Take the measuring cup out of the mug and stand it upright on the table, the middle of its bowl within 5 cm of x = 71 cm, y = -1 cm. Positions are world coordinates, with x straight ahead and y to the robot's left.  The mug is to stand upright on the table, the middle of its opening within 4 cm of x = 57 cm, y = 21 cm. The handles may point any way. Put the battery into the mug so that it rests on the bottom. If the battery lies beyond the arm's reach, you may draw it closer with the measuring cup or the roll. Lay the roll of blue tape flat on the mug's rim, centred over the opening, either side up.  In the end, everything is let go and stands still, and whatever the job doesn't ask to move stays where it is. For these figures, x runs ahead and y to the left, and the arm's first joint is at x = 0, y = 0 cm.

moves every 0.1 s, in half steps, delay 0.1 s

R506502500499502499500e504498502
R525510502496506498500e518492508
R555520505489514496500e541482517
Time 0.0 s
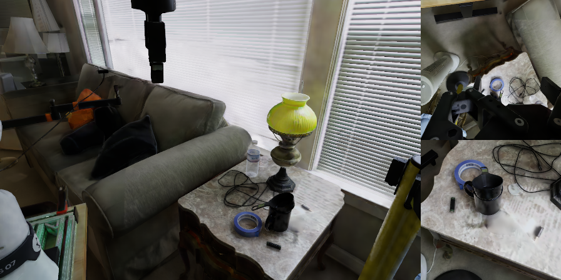C527 R476526368491599514476484596089e374468310

R592534507482522492500e569472530
R625550515477530489500e599464543
R653564528471534485500e628460557
R675580540470538484500e653464570
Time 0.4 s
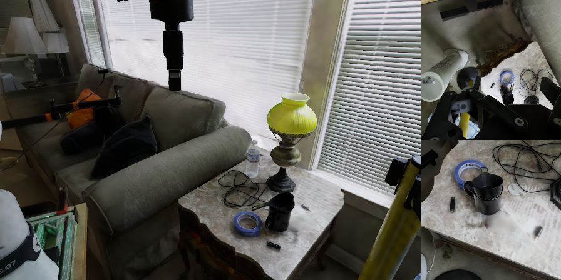C527 R488531368498600508486492599089e381465313

R689598554469538480500e673472584
R698616567470536476500e687486596
R699638583475534472500e695504605
R692658600479530470500e699526613
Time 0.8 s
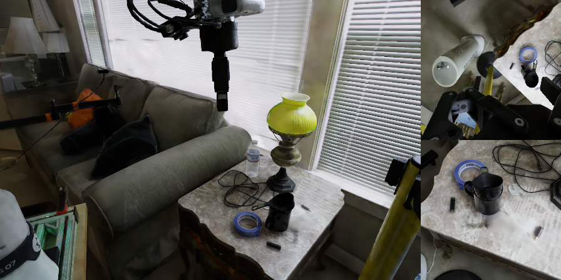C527 R514546374510599492505507600089e402461324

R679676614485526471500e696548615
R658694627492520473500e690570618
R610640595496514480500e635558586
R593648596500510482500e622572584
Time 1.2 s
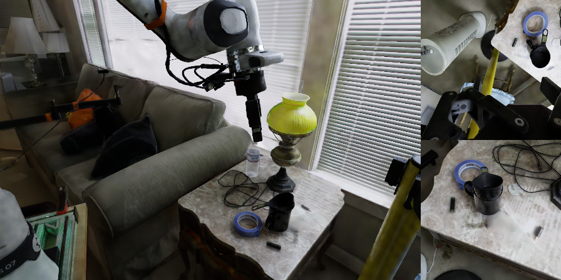C527 R537573389522596483518513597089e428466339

R579656601504508480500e614584581
R567680615508508479500e612600585
R544704622512506484500e609614587
R523708616515504490500e600620583
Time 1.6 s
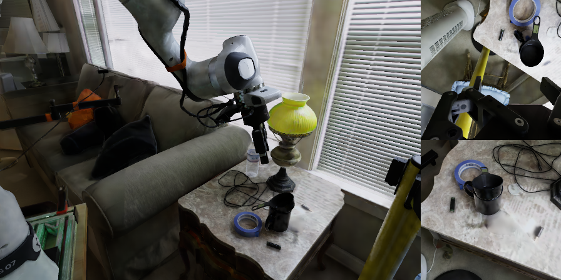C527 R546597404530594484523509597089e445477350

R508692605515502492500e585616572
R499660586514500495500e566602556
R499620568513500497500e547582541
R503574546510502496500e529556527
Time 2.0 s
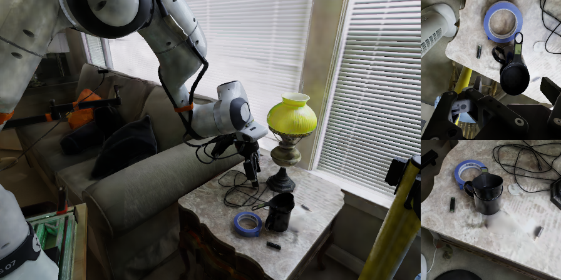C527 R544627418532594490523502597089e457493361

R510534529506502495500e515530514
R512506516503502495500
R512494511
R509492508
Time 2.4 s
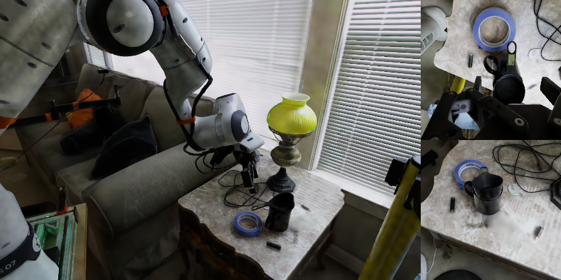C527 R544634422533594493524499597089e460499363

R505496506
R503498503
hold
hold
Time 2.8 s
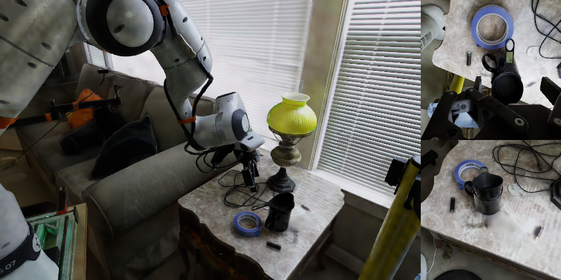C527 R545633422534594493524498597089e460499363

hold
R505512503500500500494
R510524505500500500494
R522552510500502500480
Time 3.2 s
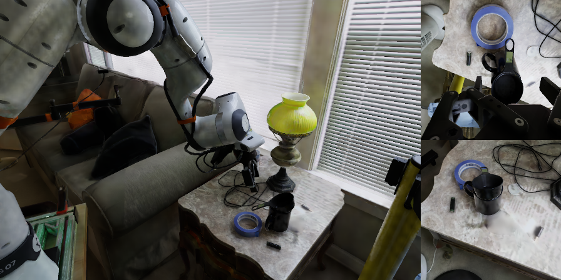C527 R545633423534594493525498597085e461500364

R533574513500504500484
R533572513500504500487
R539578514500504500485
R542580514501504499488
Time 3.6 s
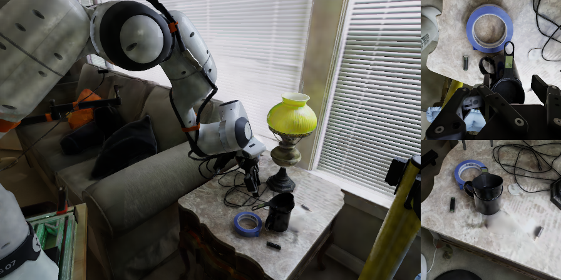C527 R547640424533594492526499597066e463505365

R538574512501504499488
R532572509
R524566506
R518560503
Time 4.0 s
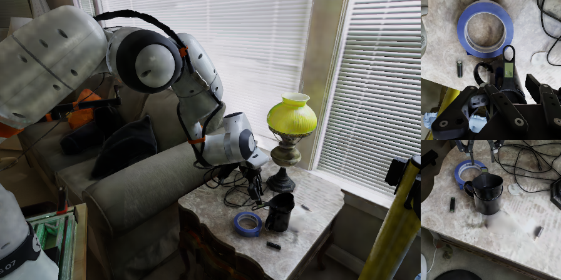C527 R551652425533594492527498596051e467516368

R514548501
R511536501
R510520502
R510510502
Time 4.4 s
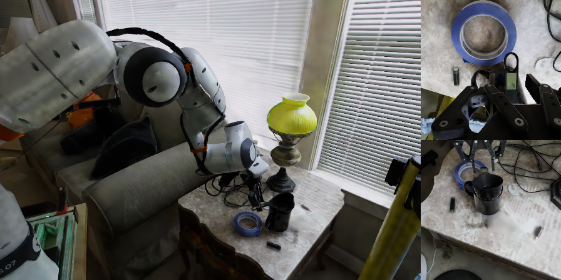C527 R552659425533594492528498596051e469522369

R508502501
R507500499
R506502498
R504502496
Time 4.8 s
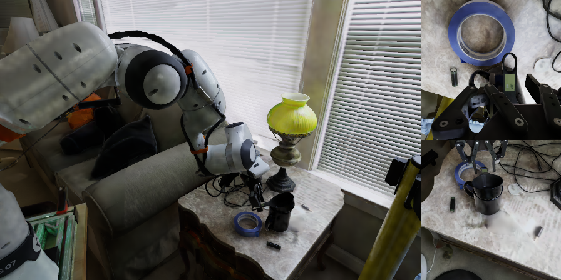C527 R553660426533594493528498596051e469523369

R503504497499500499460
R501502499500500500460
R500502500500500500460
R499502501500502500463
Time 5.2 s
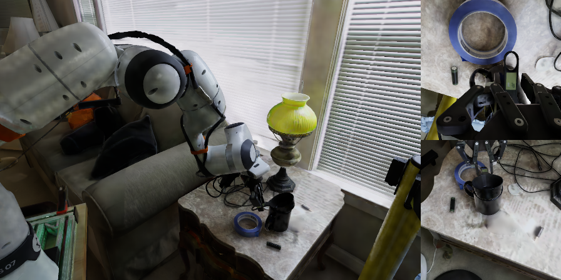C527 R553660425534594492527498596037e468523370

R500500500500502500473
R499500501501502501481
R499500501501500501481
R499500499499500501481
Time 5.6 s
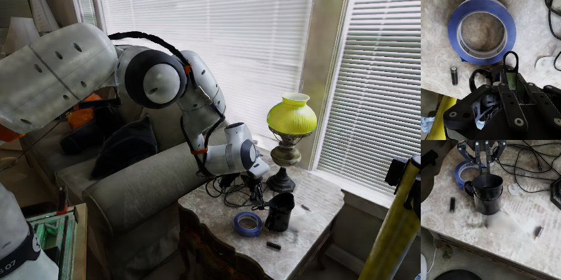C527 R553660425534594492528498596019e468523370

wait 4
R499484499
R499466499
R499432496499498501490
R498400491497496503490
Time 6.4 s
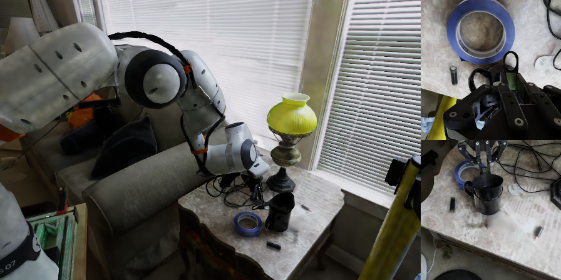C527 R554659426534594492528497596019e468523370

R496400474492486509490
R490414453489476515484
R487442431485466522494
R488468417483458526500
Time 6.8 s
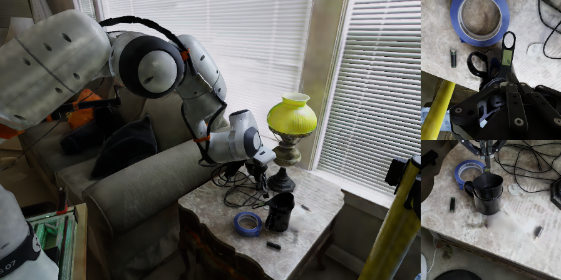C527 R557648425533594493522500598000e468517367

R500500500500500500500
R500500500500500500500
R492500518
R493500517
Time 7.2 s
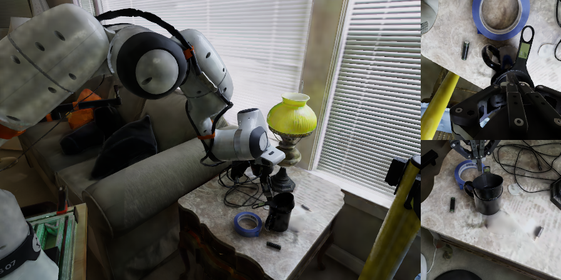C527 R558646420529595492514504599000e470515362

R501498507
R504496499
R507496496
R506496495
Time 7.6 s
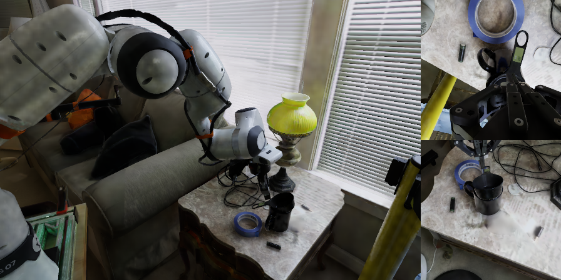C527 R557647422529595492513504599000e470515363

R504498496
hold
hold
hold
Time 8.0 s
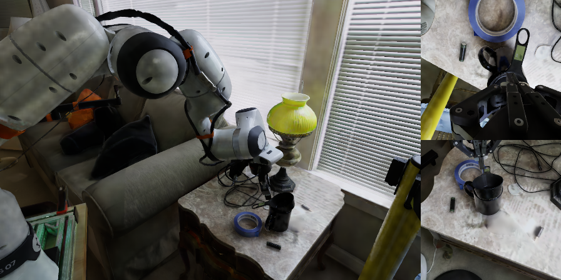C527 R557646421530595492515504599000e470515363

hold
R497504508502504496514
R493510514504510496513
R486522526507520493536
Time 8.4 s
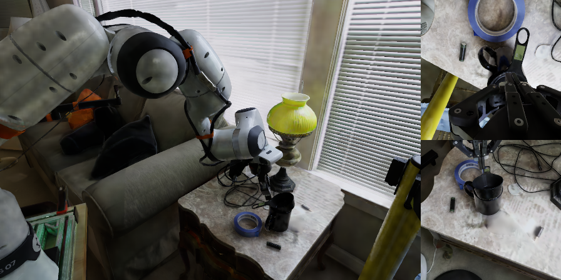C527 R557646422530595492516503599008e470515363

R478534535512528492527
R479546534512526492536
R484548527510520494527
R495540515509512495518
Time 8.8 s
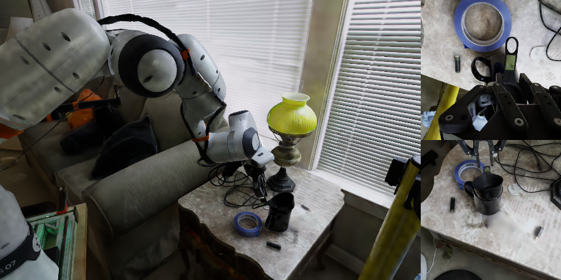C527 R554651426532594492529498596036e468517367

R502534506504506496509
R508528501
R508526501
R507524502
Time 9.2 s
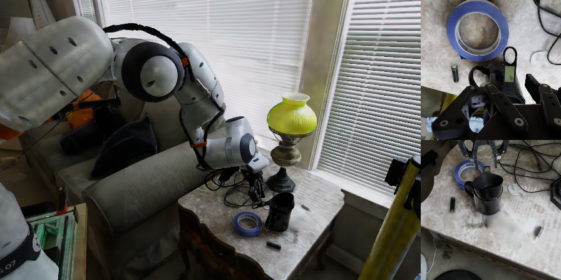C527 R553656426534594492532497595050e467520370

R505522503
R504522504
R504522504
R504520504
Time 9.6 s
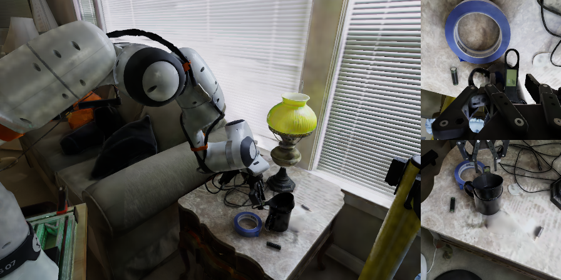C527 R553658426534594492533497594050e468523370

R503516503
R503510503
R503506503
R503504503
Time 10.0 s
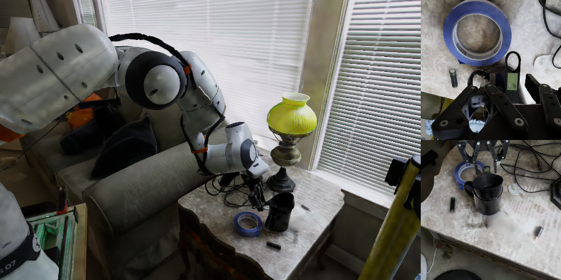C527 R553660426534594492533497594050e468524371

R503504503
R503504503
R501504501503500500460
R501502501503500500460
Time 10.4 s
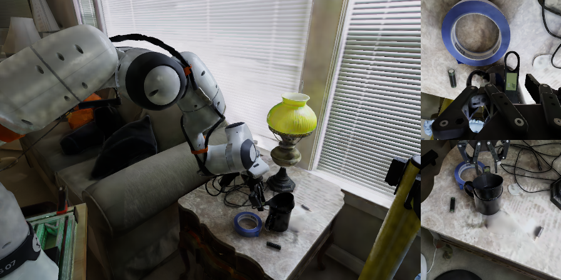C527 R554660427534594492532496595050e468524371

R500502500501500501460
R500500500500502500464
R501500499500502500474
R499500499500500500481
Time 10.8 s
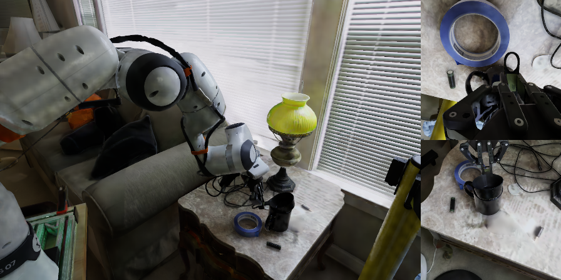C527 R554661427534594493532495595019e468525371

R499500499500500500481
R499500499500500500481
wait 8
R497488497
R496476496
R495458494
R492442494
R493418493
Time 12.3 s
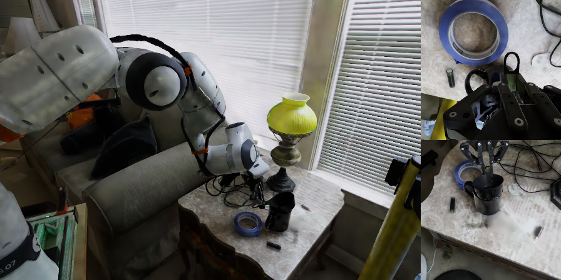C527 R555659427535594494533494594019e468524370

R491400492498498504490
R490412477492488509490
R487428461489478515490
R485456441483466520490
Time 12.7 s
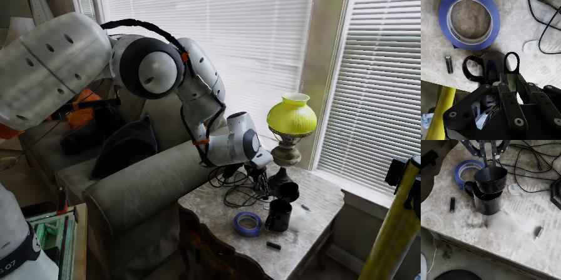C527 R557649428536593495530493595019e468518368

R486476427482458524490
R486488421480454529490
R486490424481450530490
R487488428484450530490
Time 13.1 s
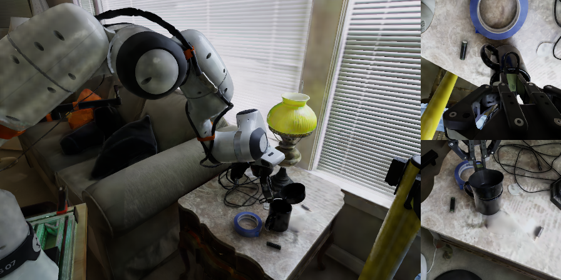C527 R559647418529595494512503599019e471514360

R487486434485448529490
R487488437487448530490
R485490438488448529490
R488490441490446531490
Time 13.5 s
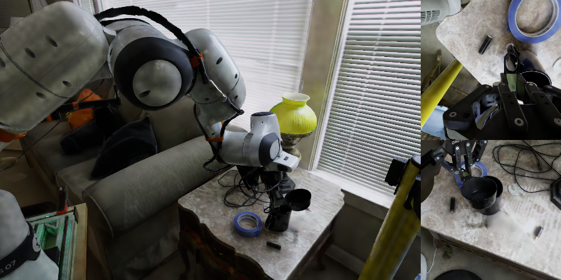C527 R561647407520598493486510599019e475514351

R489492443492446531490
R492494443492446531490
R496496445495448531490
R502498448497448530490
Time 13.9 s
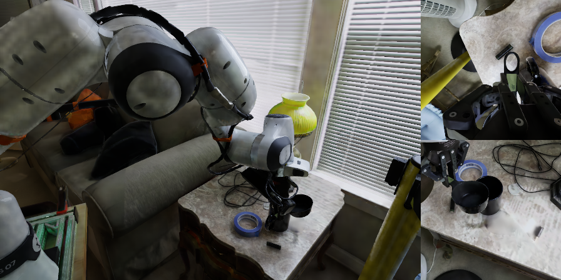C527 R561646398512599491463513592019e477514343

R504498451500448530490
R506500452502446530490
R506498452504446531490
R505512458504452529490
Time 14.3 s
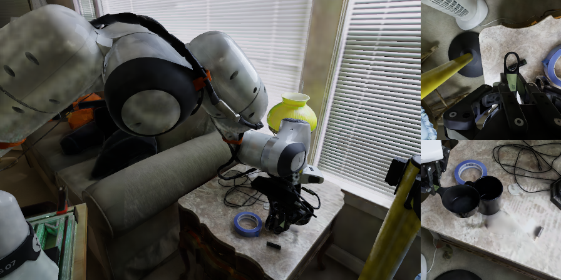C527 R562647386502599490437509577019e480516336

R506524465505456527490
R501548483506470522490
R497562500506480516490
R496566511506488513490
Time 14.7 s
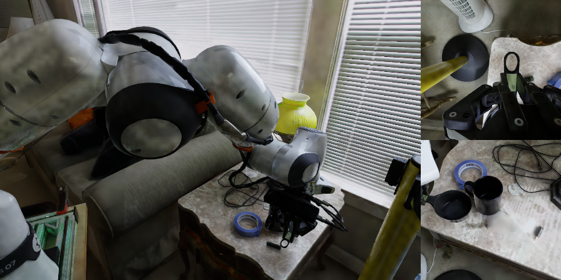C527 R564651378495599489423503564019e482521332

R496548514504492510490
R502536514504494507490
R505526514502494506490
R506522513501494504490
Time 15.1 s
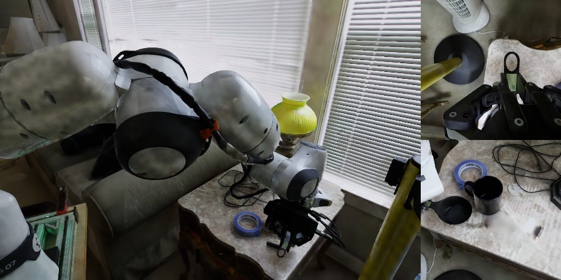C527 R562660378491599491422499562019e484529332

R506520513501494504490
R506518510
R507514507
R505514506
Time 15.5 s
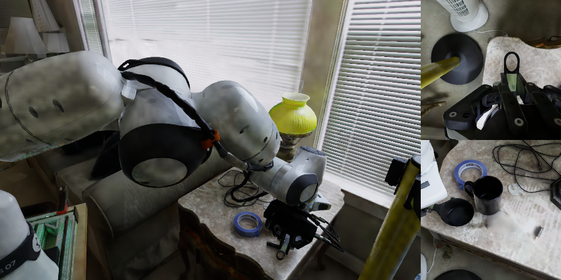C527 R562664379491599492422498562019e484532333

R505514506
R505512506
R505508506
R507502505
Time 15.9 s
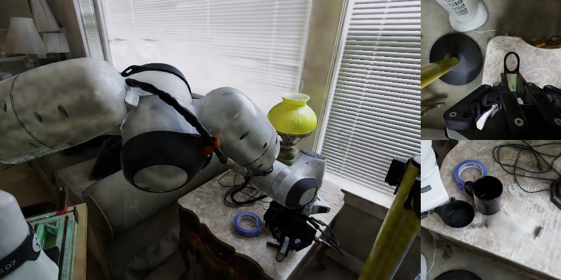C527 R562666379490599492422497562019e484535333

R507498505
R505494503
R505494503
R505494503
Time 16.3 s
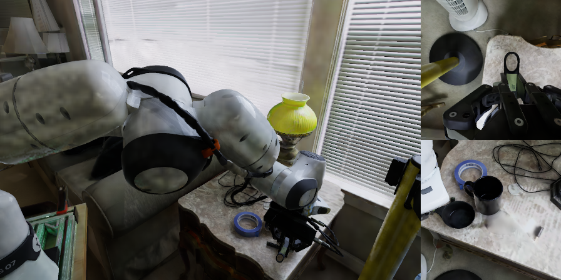C527 R563667379490599492421497562019e484536333

R503496503
R497498503
R496498501
R496500501
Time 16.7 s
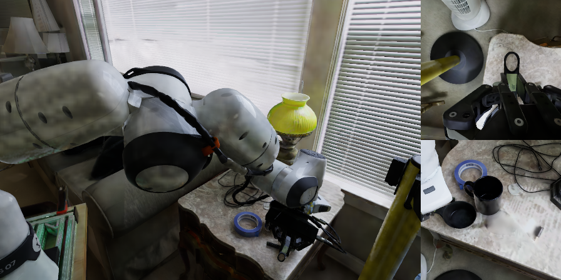C527 R564666380491599491420498560019e484536334

hold
hold
hold
hold
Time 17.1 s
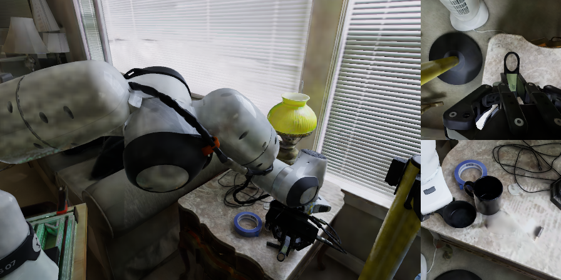C527 R563667380490599491420497560019e484536335

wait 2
R500510500
R503522500
R503534500
R501542499
R500538500
R501532501
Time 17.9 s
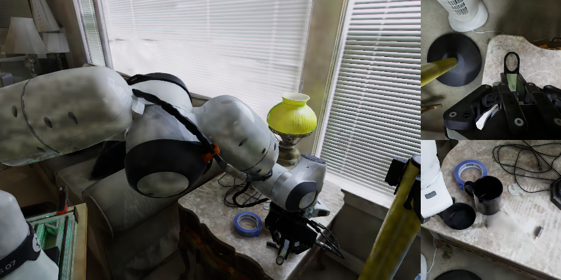C527 R562671379488599491420496560019e484539335

R505518503
R508508503
R508506503
R505506503
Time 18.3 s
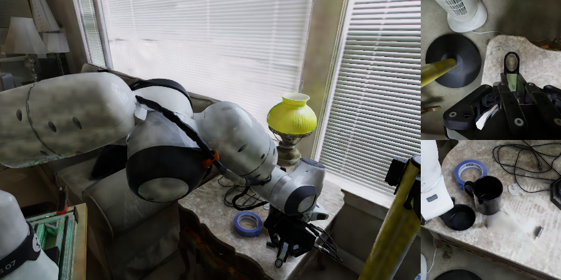C527 R562673379488599491420496560019e484541336

R504506502
R504506502
R504506502502500496523
R504506502502500496523
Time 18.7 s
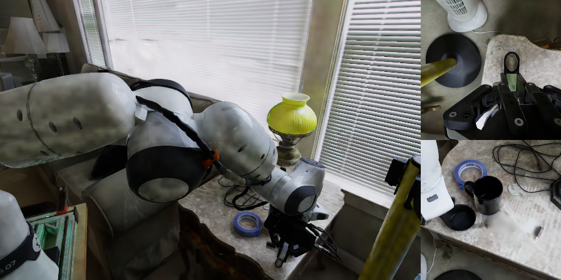C527 R562673379488599491420496560019e484542336

R504506502500500497522
R501504501500500497514
hold
R503496500
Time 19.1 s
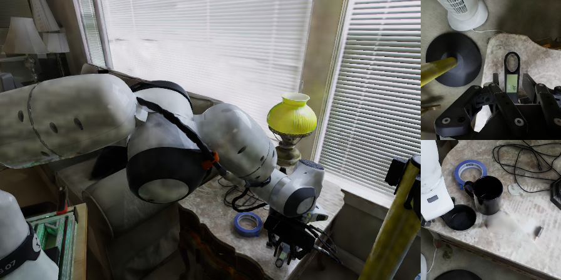C527 R563674380489599492420497560042e484542336

R501496499
R500496497
R500496497
R499496499
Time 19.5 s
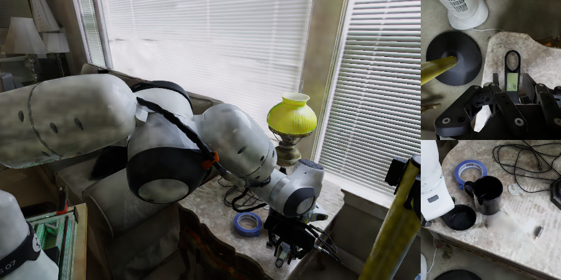C527 R563674380490599492420497560042e484542336

R499496499
R499496499
R495484497
R492472497
R492448497
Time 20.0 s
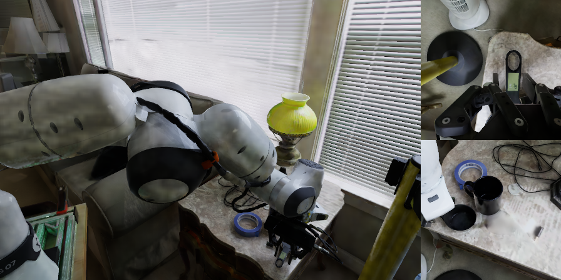C527 R563674380490599491420497560042e484542336

R489430496
R488414505
R485406516
R480416541503500503500
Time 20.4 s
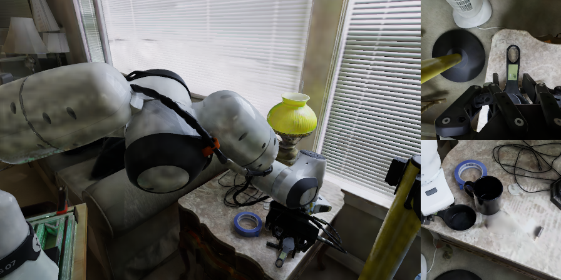C527 R566666381493599491420500560042e484536336

R474430561504500504500
R469450565
R469460570502500506500
R473464578503500503500
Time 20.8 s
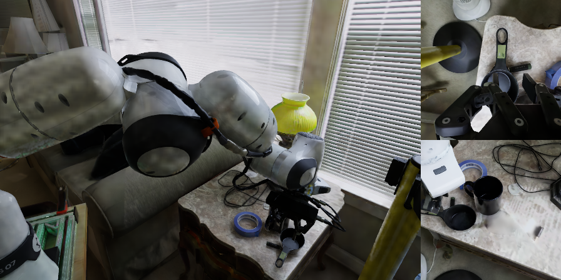C527 R566656390495600494419500559042e483530337

R476462585
R482468561
R488466562503502503500
R492466566504502502500
